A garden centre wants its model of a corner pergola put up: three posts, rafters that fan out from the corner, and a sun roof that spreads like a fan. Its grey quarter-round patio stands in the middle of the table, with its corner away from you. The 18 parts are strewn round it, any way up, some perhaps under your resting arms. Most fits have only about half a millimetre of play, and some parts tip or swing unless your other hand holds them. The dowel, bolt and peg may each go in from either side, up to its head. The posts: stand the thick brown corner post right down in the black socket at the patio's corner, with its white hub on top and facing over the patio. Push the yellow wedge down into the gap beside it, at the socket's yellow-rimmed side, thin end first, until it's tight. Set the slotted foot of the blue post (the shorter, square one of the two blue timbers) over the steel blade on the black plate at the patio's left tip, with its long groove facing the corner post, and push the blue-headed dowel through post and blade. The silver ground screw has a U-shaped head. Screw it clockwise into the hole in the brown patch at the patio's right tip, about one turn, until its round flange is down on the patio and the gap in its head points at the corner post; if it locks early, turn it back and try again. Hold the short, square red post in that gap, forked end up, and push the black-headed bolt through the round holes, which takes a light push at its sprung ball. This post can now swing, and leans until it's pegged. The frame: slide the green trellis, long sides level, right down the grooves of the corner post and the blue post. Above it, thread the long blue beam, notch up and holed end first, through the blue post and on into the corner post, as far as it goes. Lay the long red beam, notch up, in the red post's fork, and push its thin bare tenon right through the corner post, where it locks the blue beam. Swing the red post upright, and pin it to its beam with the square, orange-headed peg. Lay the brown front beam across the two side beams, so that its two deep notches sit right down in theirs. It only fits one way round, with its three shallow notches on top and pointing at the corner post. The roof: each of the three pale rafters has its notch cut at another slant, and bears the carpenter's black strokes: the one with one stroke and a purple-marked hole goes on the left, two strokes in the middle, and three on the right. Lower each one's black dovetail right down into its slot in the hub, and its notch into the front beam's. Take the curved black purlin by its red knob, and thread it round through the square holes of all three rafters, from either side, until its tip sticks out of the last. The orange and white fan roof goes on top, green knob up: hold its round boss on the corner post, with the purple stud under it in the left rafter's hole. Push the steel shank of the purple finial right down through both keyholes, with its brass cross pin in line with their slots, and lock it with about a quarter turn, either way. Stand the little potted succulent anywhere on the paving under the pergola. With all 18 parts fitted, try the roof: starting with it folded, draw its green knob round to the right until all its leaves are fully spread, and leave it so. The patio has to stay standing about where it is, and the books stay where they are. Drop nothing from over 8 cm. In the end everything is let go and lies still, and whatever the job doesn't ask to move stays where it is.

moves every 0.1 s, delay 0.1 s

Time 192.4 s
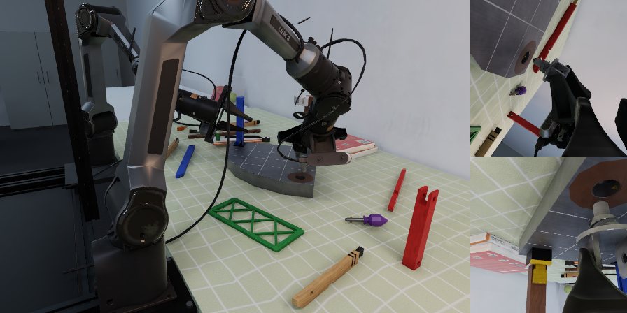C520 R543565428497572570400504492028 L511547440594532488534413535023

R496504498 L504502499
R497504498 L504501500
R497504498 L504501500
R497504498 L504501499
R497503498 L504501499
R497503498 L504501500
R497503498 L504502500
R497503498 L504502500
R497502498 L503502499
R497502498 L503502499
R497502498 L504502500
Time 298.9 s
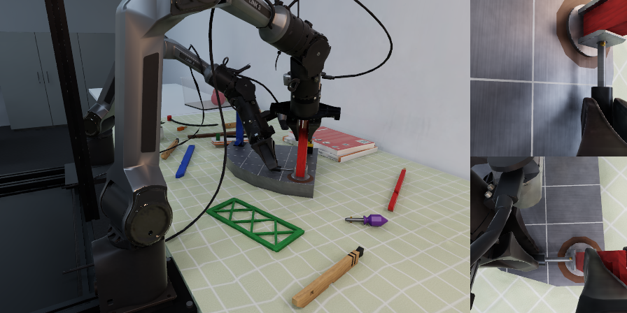C520 R537557425514587547596500471020 L525571426536573442474449418013

L506500498
L506500498
L507500498500501501490
L508500497
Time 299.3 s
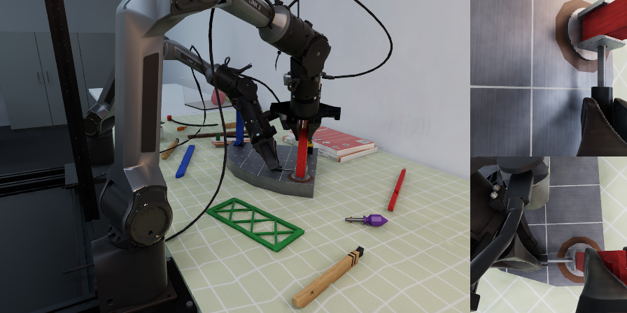C520 R537557425514587547596500471020 L525571426535574442474449418013

L507500498
L504501498
L502501499
hold
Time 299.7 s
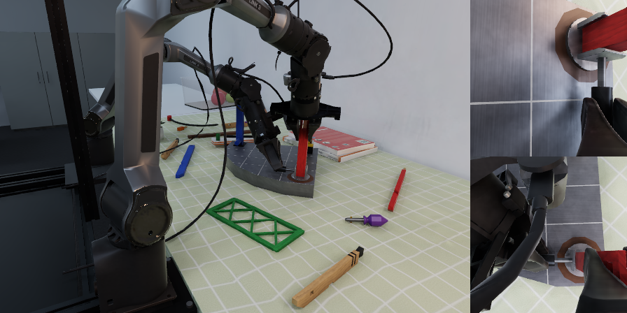C520 R537556425514587547596500471020 L527571425535574442473449418013

hold
hold
L504501499
L506500498
L505500498
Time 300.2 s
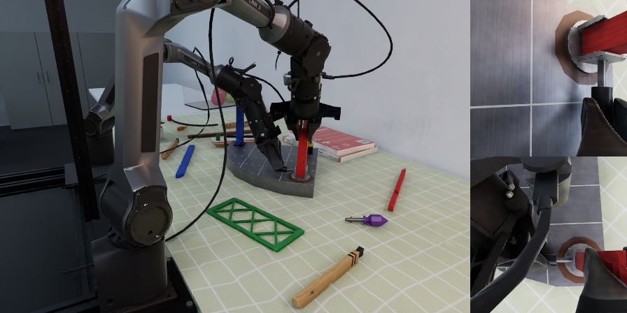C520 R537556425514587547596500471020 L528571425535574442473449418013

L506500498
L507500498
L506500498
L504500499
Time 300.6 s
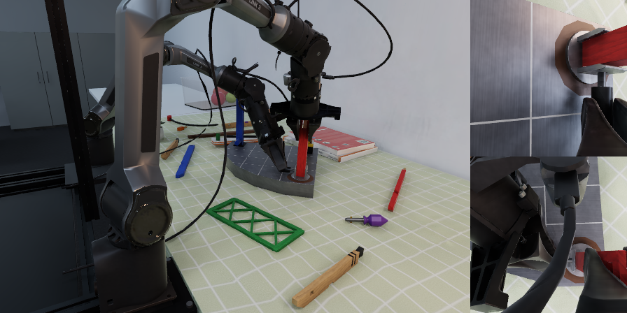C520 R537556425514587547596500471020 L530571424534574442473449418013

hold
hold
hold
hold
